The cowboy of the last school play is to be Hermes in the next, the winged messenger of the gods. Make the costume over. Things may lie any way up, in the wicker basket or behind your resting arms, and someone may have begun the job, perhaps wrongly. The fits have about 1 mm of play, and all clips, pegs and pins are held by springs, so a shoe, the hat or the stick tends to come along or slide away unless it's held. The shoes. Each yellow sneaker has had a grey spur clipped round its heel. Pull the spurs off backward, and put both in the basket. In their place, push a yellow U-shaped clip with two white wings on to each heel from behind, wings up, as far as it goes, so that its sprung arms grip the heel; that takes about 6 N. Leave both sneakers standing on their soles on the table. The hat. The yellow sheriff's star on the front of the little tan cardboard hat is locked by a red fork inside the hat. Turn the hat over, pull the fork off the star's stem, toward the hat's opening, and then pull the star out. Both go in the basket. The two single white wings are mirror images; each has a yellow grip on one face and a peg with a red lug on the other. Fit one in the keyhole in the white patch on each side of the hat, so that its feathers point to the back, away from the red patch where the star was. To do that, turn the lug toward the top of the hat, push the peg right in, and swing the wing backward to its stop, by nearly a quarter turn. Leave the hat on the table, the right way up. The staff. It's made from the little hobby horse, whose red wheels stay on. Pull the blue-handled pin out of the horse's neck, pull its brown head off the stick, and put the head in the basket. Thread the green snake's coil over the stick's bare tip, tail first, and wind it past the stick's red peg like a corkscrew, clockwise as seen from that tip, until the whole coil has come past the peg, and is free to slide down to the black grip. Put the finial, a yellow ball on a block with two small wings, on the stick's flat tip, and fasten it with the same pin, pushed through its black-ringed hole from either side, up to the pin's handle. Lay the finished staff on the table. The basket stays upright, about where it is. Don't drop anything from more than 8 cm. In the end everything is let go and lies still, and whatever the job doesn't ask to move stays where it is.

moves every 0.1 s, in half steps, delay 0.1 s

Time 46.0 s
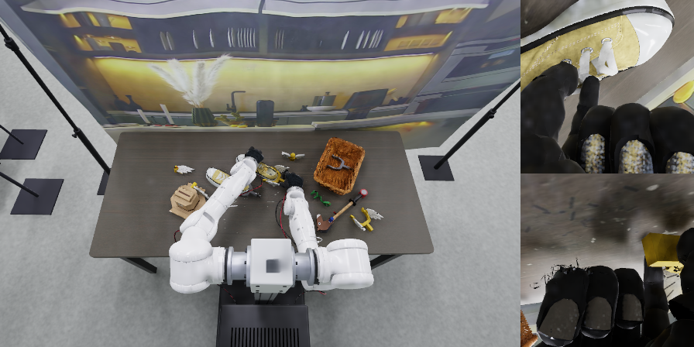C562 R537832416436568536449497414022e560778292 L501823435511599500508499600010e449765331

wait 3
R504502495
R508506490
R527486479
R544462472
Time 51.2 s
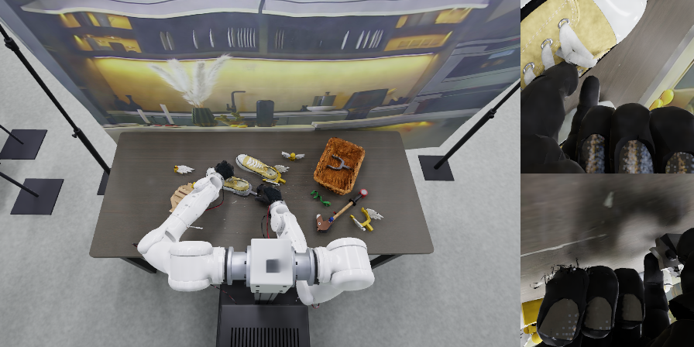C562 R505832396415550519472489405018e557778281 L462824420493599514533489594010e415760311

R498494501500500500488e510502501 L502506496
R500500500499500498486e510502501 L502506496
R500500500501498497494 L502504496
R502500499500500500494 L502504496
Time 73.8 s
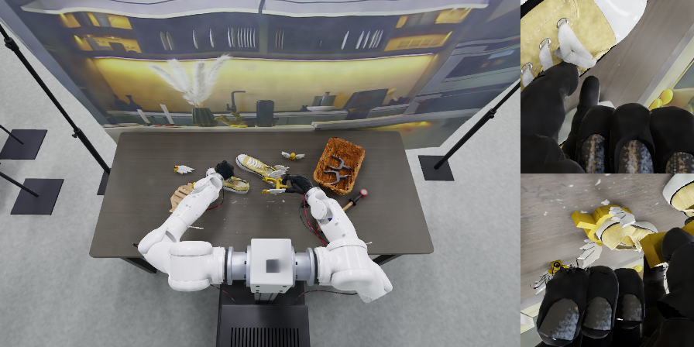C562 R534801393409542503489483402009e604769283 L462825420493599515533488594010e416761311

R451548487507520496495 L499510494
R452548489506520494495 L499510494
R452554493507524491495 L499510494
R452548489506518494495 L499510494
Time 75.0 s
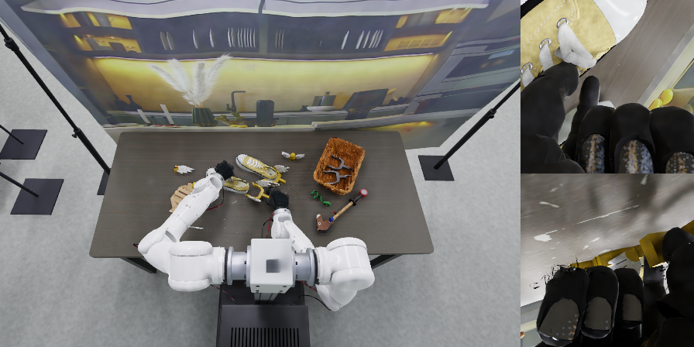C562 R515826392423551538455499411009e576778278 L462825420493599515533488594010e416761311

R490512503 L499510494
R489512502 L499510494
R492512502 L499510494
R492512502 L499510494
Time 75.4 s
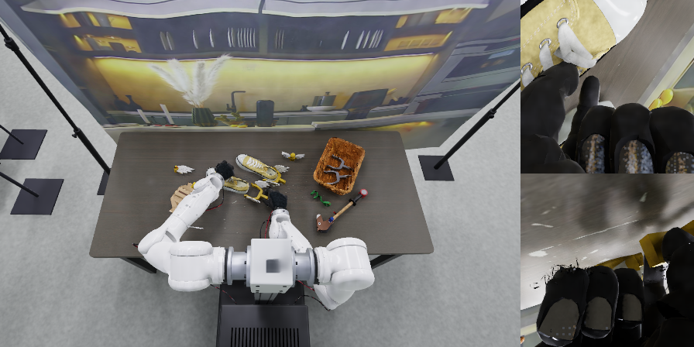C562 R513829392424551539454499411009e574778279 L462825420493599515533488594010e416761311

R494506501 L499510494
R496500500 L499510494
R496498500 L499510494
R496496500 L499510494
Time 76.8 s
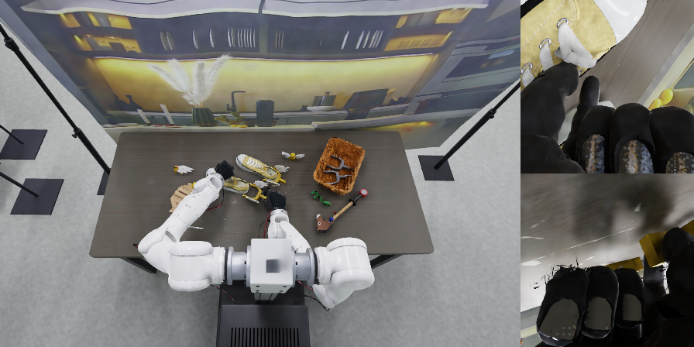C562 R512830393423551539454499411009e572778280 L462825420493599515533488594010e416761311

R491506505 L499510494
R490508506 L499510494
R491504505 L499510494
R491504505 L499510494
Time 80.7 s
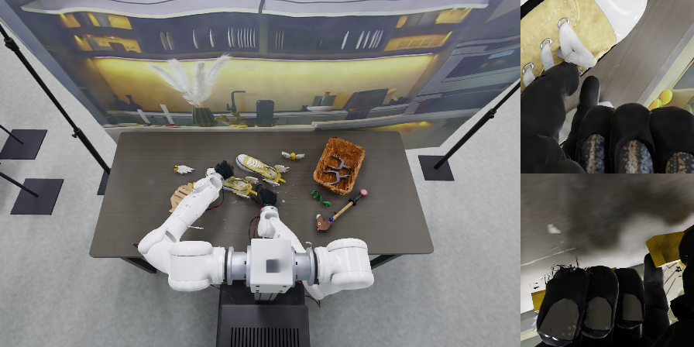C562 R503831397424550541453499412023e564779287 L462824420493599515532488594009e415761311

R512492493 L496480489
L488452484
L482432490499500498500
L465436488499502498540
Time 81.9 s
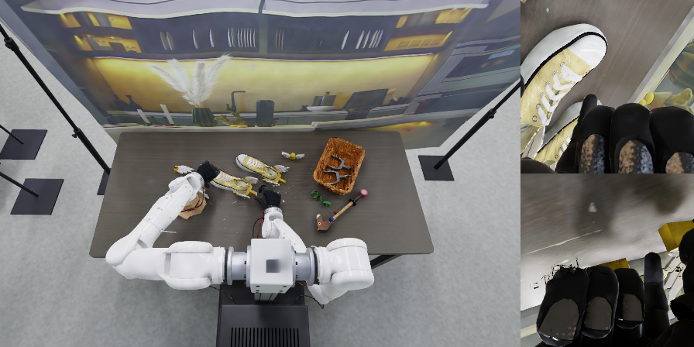C562 R506830395424550541452499412023e567779283 L444806407495600508536494593059e397744299

L452478470496504498500
L433474465496504500500
L461484481
L460492479498502501500
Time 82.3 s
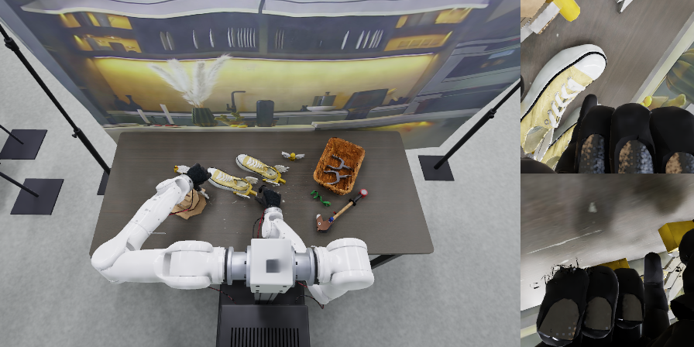C562 R506830395424550541452499412023e567779283 L435803401497600505538496592059e391734294

L449494468497504499500
L436492466497502499500
L457496479
L467498483498502501500
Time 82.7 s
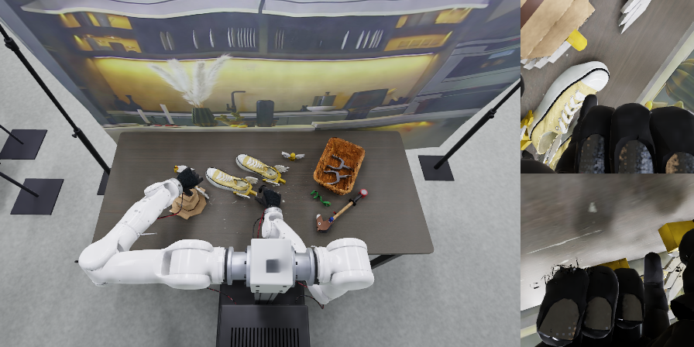C562 R506830395424550541452499412023e567779283 L426802395498600503541498591059e388724292

L469496483
L466496485498502501500
L473498490
L479498492
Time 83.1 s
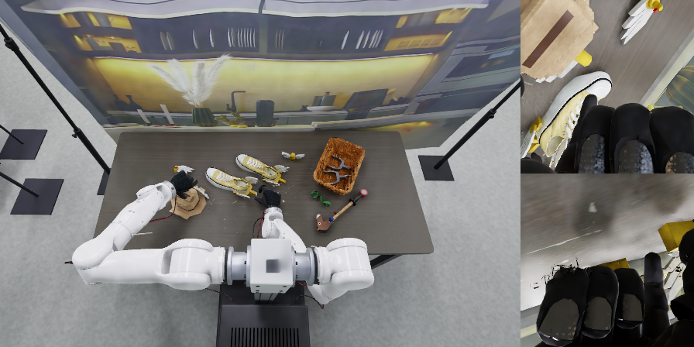C562 R506830395424550541452499412023e567779283 L421802391499600502542499591059e387718291

L482498492498500501500
L484498493
L485496495
L487498494499500498500
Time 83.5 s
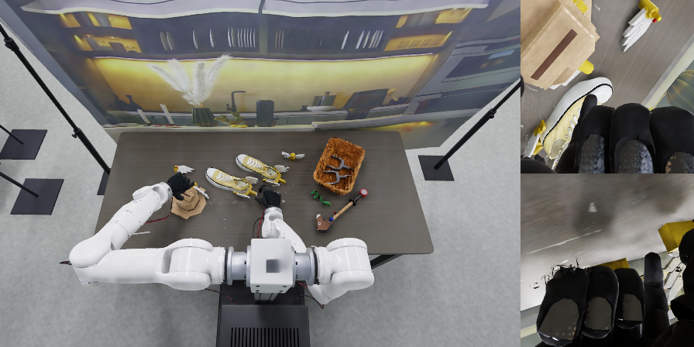C562 R506830395424550541452499412023e567779283 L418802389499600501543500591059e386715291

L485498495
L489498497
L496496500
L499496503
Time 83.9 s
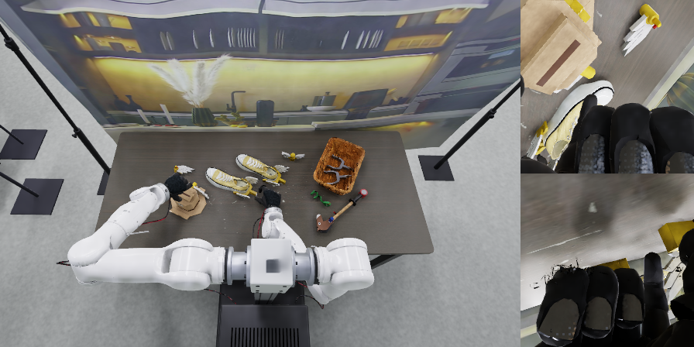C562 R506830395424550541452499412023e567779283 L416803388499600500543500590059e386713291

L499496503
L499496503
L499496503
L499496503
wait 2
L501518502
L504534502503502501500
L504534500
L502528499
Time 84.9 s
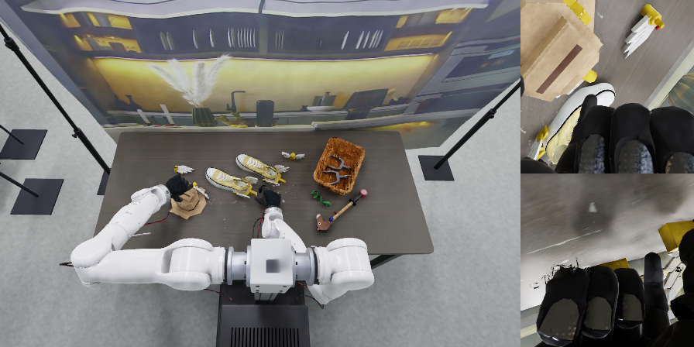C562 R506830395424550541452499412023e567779283 L416806389499600502543499590059e387717291

L500524500
L499524498
L499520498
L499514498
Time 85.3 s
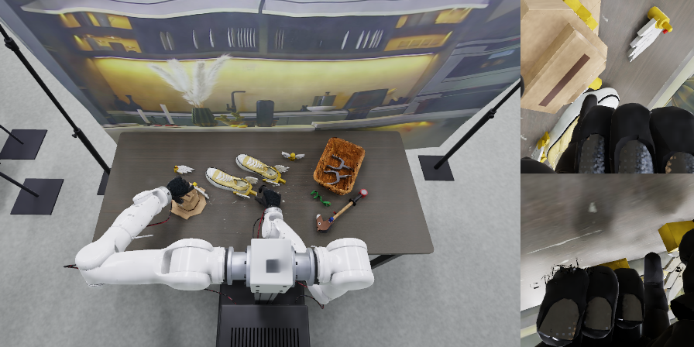C562 R506830395424550541452499412023e567779283 L416811389499600502543499590059e387722290

L501512497
L501516497
L501514497
L500510500497500499490
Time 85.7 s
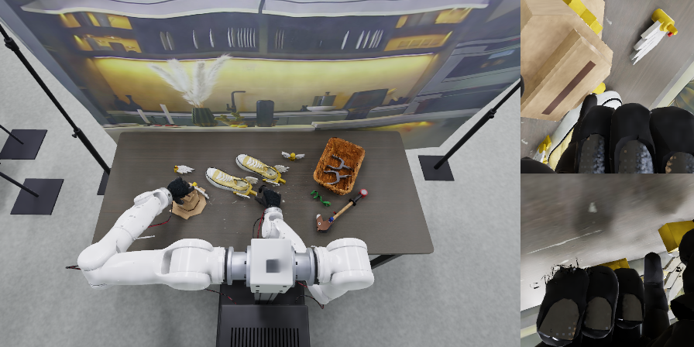C562 R506830395424550541452499412023e567779283 L416813389499600502543499590059e388724290

L500508500500500500490
L499506498500500500460
L501506497498500501460
L500506496498500501461
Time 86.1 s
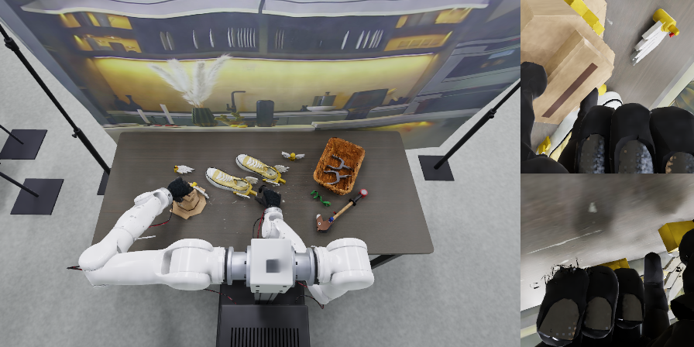C562 R506830395424550541452499412023e567779283 L416814389499600502543499590042e388725290

L500506496498500501461
L500506496498500501461
L500504496
L500504496
L500504496
L500504496
L501504497
L501504497
L499504498
L499504498
L499504498
L498504497
R525478483503500510500 L502468496499500498490
R552458467507498519500 L507432496
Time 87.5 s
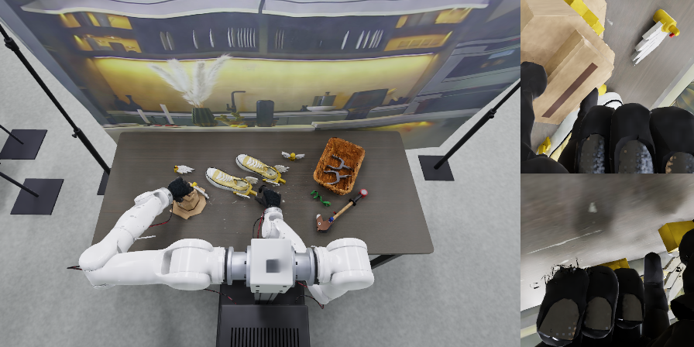C562 R507829395423549541452499412023e568779282 L416813388499600501543500590042e388724290

R552462470507500524500 L525422504498500492490
R532470479507500524500 L546436503494500485490
R519474484509498523500 L556444500490498483490
R516486491505500513500 L534460506497498490490
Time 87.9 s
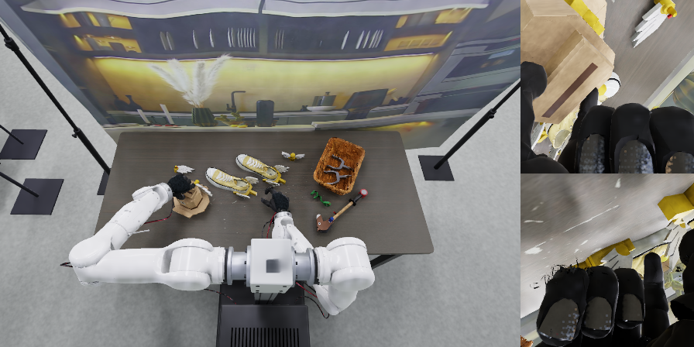C562 R514822389415533542454495411023e576777274 L422801387507600495541501591042e386714291

R516488491505500513500 L536462507498500489490
R515480489507498519500 L549458501493498483490
R521480485506500522500 L560446504491498480490
R516486491504500514500 L540460504496498489490
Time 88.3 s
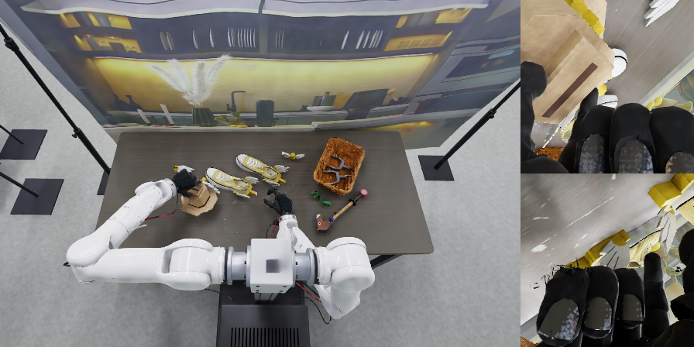C562 R517818387412520542456493411023e578776271 L431794387517598490540503592042e386711291

R515486489504500514500 L541460506497498488490
R516480488508500521500 L550456503494498482490
R521480485509500523500 L560448504492498479490
R516490491504500514500 L541462503495498487490
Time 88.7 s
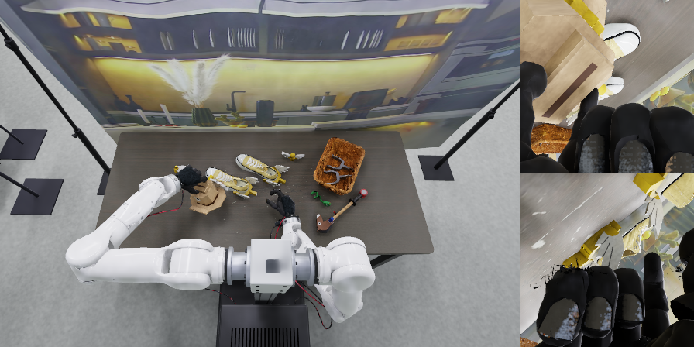C562 R520814385410506542457491410023e580775268 L440787387528595485538504592042e386711292

R515490489504500514500 L545466506496498486490
R517480485507498519500 L558464503493496481490
R523482484508498521500 L570458501491498477490
R516490491504500514500 L544470504495498484490
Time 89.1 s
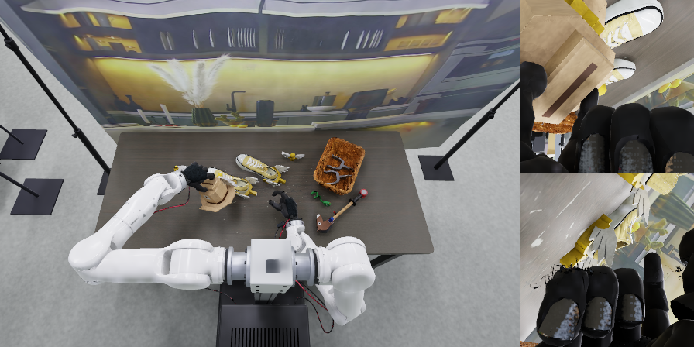C562 R523810382409492541460489409023e581774266 L450781386539590479536506593042e387716292

R515490489505500516500 L547476505495498484490
R517478485507500524500 L561478501491496480490
R521482485506500522500 L571474502490496476490
R520480483506498522500 L570484501490496476490
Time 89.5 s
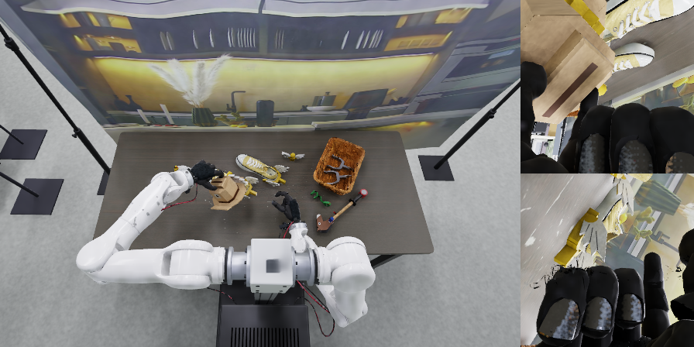C562 R526807380411477540462487409023e582774265 L461777386551582474535507593042e388724293

R522478482508498525500 L573492501489496477490
R520482483509500523500 L569496499489496477490
R521484485506500522500 L570502501490496476490
R521480485507500524500 L569512499489496477490
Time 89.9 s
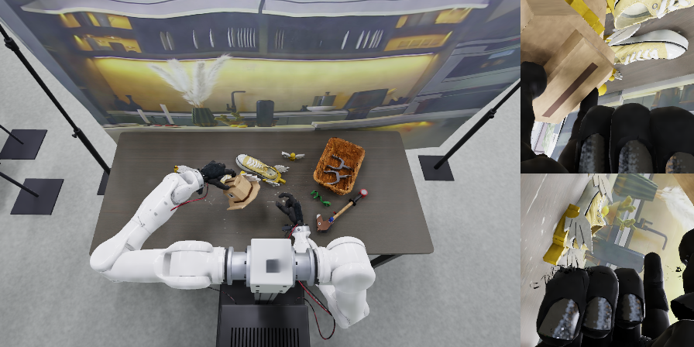C562 R530802376416460538465486407024e583773264 L475777386564570470533510594042e392736295

R519480484507498524500 L569516499489496477490
R511492491503500512500 L567518500489496477490
R502500496 L567520500489496477490
L563520500488496479490
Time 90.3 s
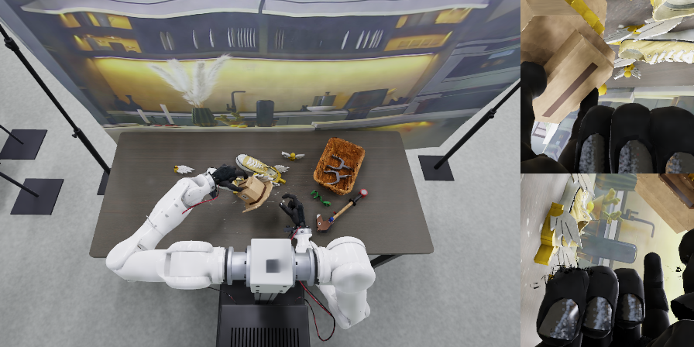C562 R533799374422449536467485407024e584773263 L489781385575556466533512594042e399747297

L540512502492496486490
L533508501495496487490
L532508502495496487490
L532512500494498490490
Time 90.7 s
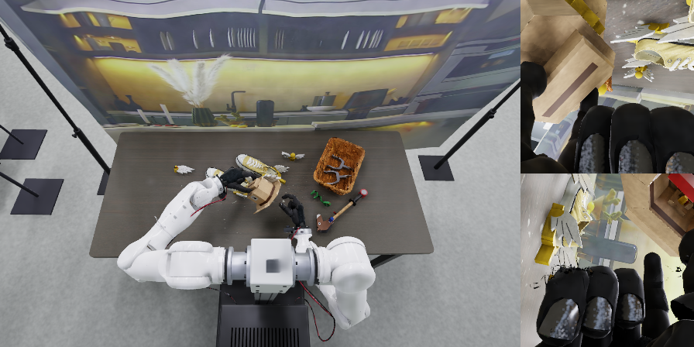C562 R533799374422449536467485407024e584773263 L498784385582546465532514594042e404754298

L524508502495498491490
L520504502498498492490
L516502504499498494490
L515502503497498495490
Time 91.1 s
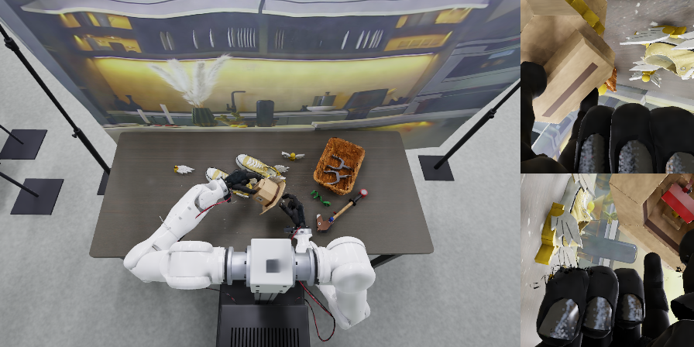C562 R533799374422449536467485407024e584773263 L503786384584540464532516593042e408758299

L514502501497498495490
L513502502499498494490
L513502502499498494490
L508502502
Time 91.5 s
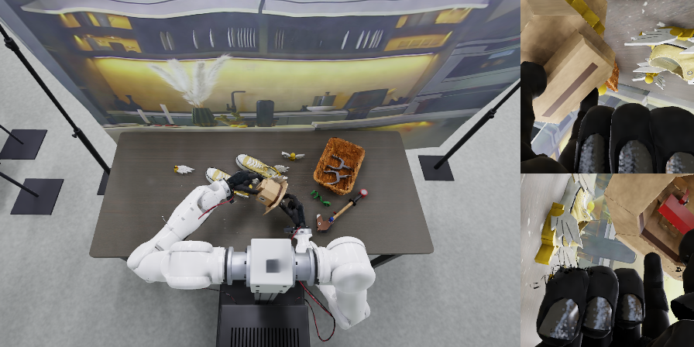C562 R533799374422449536467485407024e584773263 L506787384586536464532516593042e409759299

L504498502
L499496503
L501496502
L501496502
L499496503
L501496502
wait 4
R487492505
R476486510501500502500
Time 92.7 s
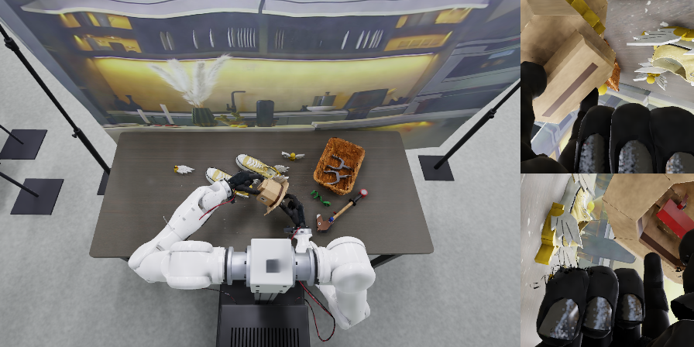C562 R533799374422449536467485407024e584773263 L506787384587535464532516593042e410760299

R471482510
R470482513
R469478514
R476480510
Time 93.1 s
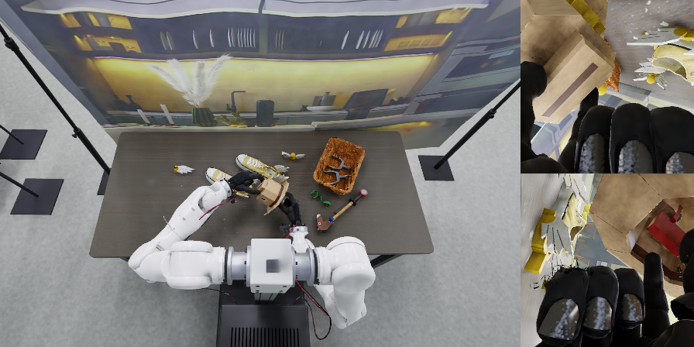C562 R528796376422449536467485407024e581774264 L506787384587535464532516593042e410760299

R482486506
R490494503501498502490
R494496501501498502490
hold
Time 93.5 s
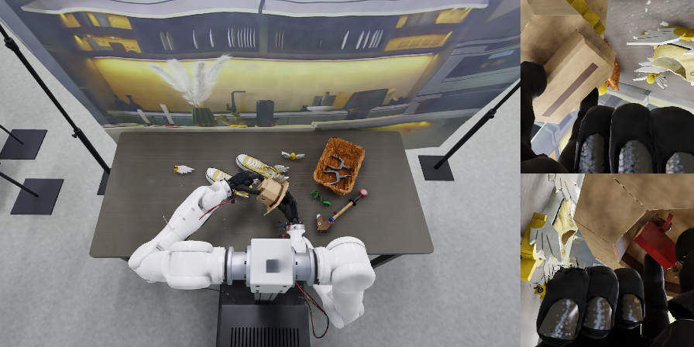C562 R525794378422448536467485407018e579774264 L506787384587535465532516593042e410760299

hold
hold
hold
R500500500500500500486
R500500500500500500486
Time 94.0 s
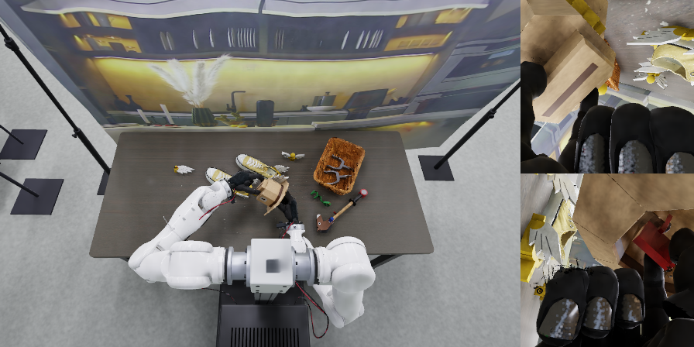C562 R525794378423448535467485407011e579774264 L506787384587535465532516593041e410760299

hold
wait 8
R511506496
R523510491
R531514489
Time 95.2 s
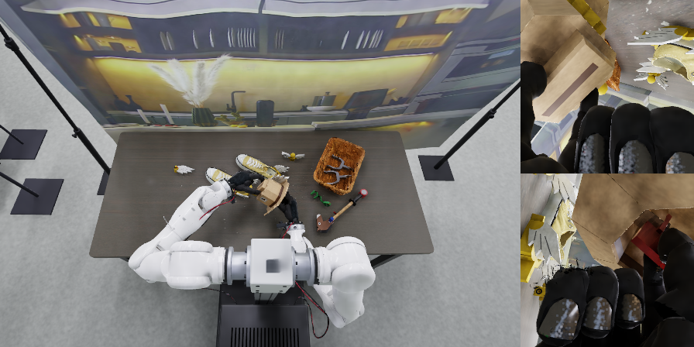C562 R525793377422447534468486406006e580774264 L507787384586535464532516593041e410760299

R537518488 L496502505
R542522489 L493498509
R547526489496504498498 L490498511
R550518487497502495498 L497500502
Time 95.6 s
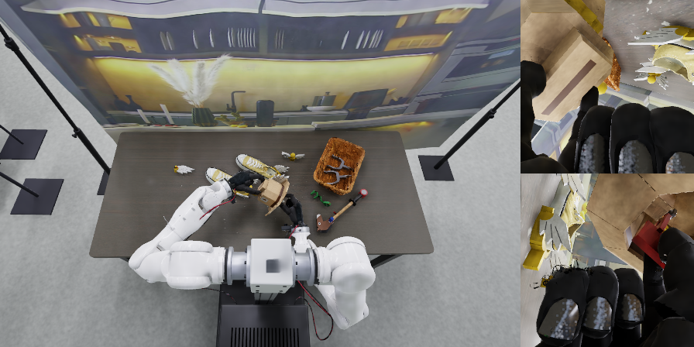C562 R531796375423447535468485406006e583773263 L507787384587535465532516593041e410760299

R565518488494500490498
R558514492496500489498
R547500509489500481498
R545490525481500472498
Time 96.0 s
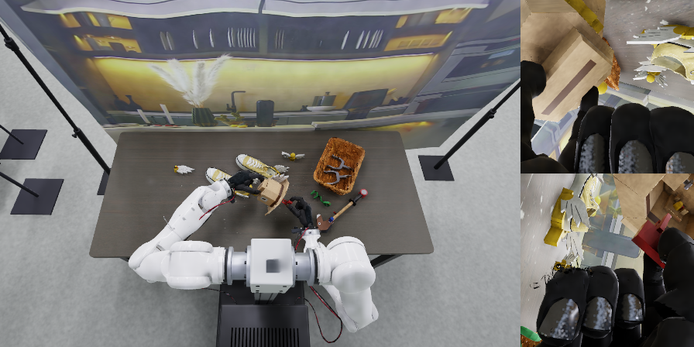C562 R542800373419455538466483407006e591770261 L506787385587535465532516594041e410760299

R549478529483500468498 L507504505489492493490
R548478530483500468498 L513506511479480487490
R548480530481500467498 L517506513476476484490
R548478530482500466498 L519502512478476483490
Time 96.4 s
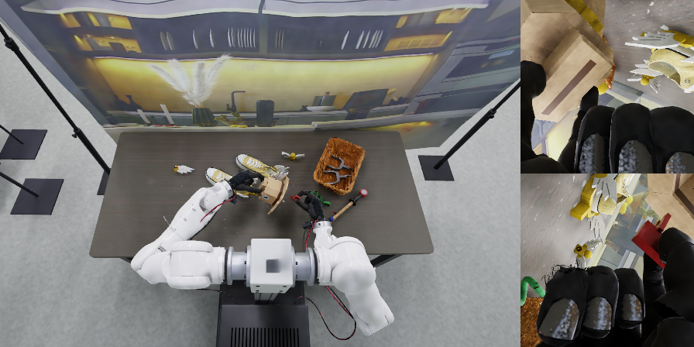C562 R552798379412481542462478410006e601764259 L508788386591527470524524594041e412762298

R548478530482498466498 L517502513476476484490
R547478533482498469498 L519502512475476482490
R547480533482500469498 L519500512477476481490
R545482534482500466498 L519502512478478483490
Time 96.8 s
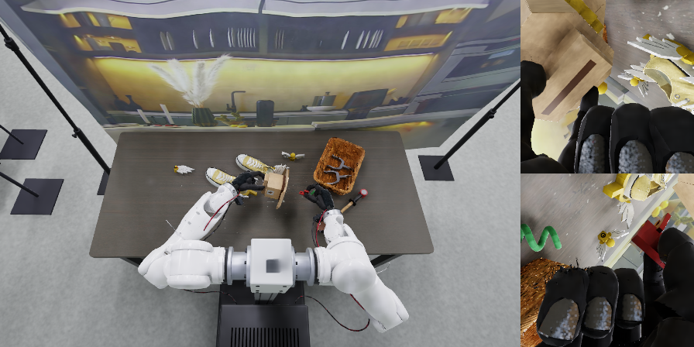C562 R561796385410509543457473414006e611759262 L511789389598511483511538592041e418767295

R546482535482498466498 L517502513476476484490
R546482535483498468498 L518502515475476482490
R547486537484500465498 L519500512477476481490
R545488536482500466498 L517502513478476483490
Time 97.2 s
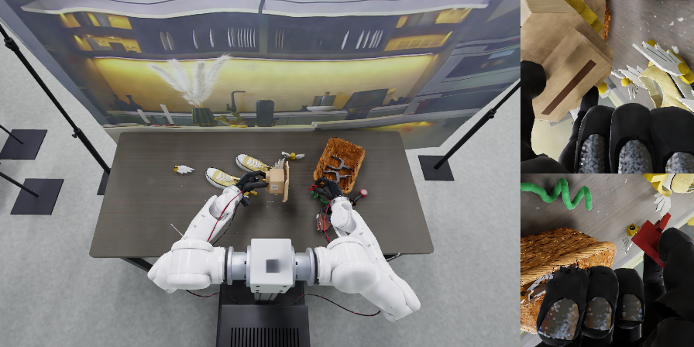C562 R571795392415536539450472418006e620754270 L514790392600498500501553585041e426772291

R544490535482498466498 L517502513476476484490
R545492536482498466498 L518500515475476482490
R546498535482498466498 L518500515477476481490
R545500536482498466498 L518500515478476483490
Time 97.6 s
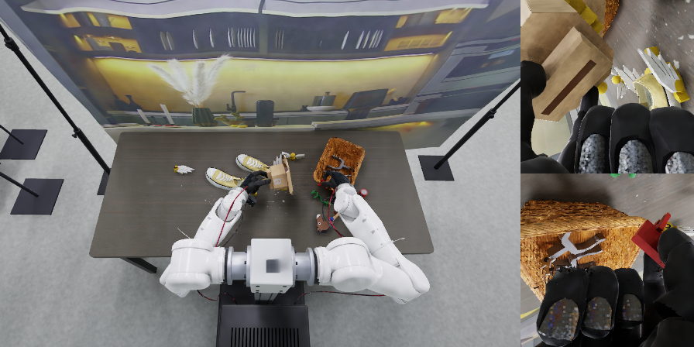C562 R581794398427560532444473422006e627748283 L518791395597488519494567574041e436776288

R545502536481500467498 L517502513476476484490
R546502538481500467498 L517502513475476482490
R547504537481500467498 L517502513475476482490
R547506537481500467498 L518504515475476482490
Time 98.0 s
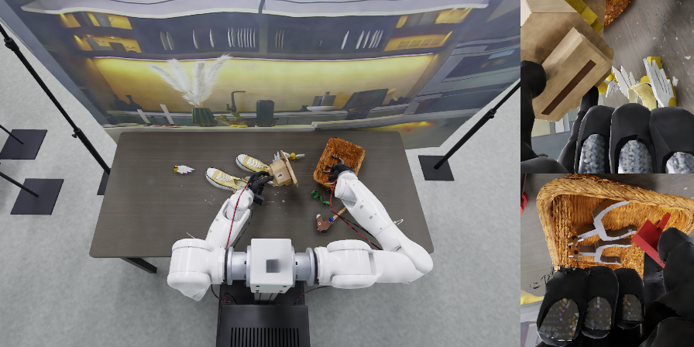C562 R590796405444580520438476425006e630743297 L521791398591481538491579560041e449779285

R546506538481500467498 L518502515475476482490
R545506536481500467498 L516504516476476484490
R543510537481498467498 L516502516476476484490
R545514536481498467498e468508560 L517504513475474482490
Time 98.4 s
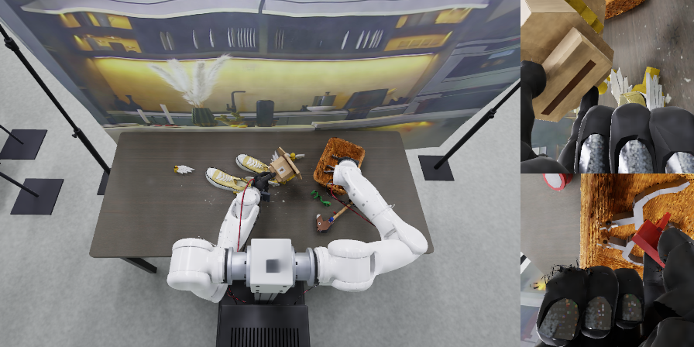C562 R600798411465593507433480428006e628741311 L524792401580480556492590544041e463779284

R537534532484500472498e465518551 L510502508486484488490
R529554525485502479498 L504502502495496496490
R520548514489500485498 Le485504506
R511546507496500493498 Le482504506
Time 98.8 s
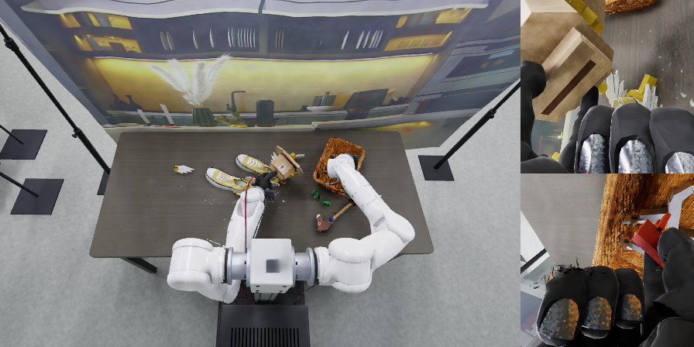C562 R607805417482598496430485430006e621743320 L526793403573480565494593535041e472778283

R505548504
R501552497 L504496500
R501544497
R501526497
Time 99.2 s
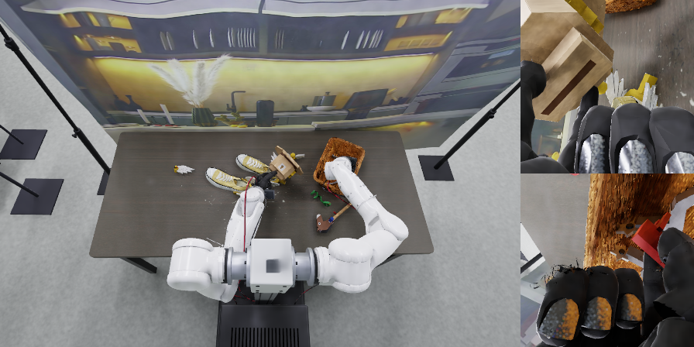C562 R608814418485599496430486430006e618747322 L526793403573480565494593535041e471778284

R501522497
R500520500
R499522498 Le482504506
R499518498 Le482504506
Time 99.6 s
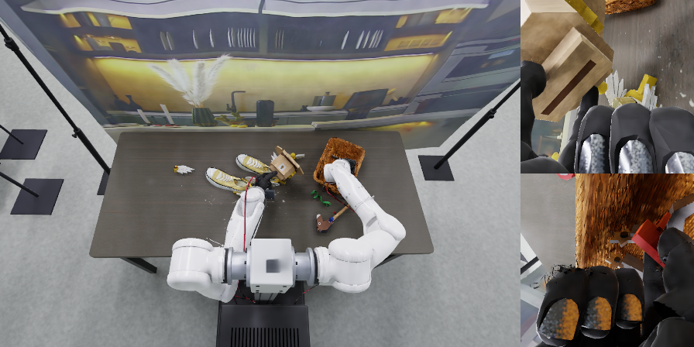C562 R608818418485599496430486430005e617748322 L526793403573480565494593535041e470778284

R499518498
R499518498
R498518497
R496514498
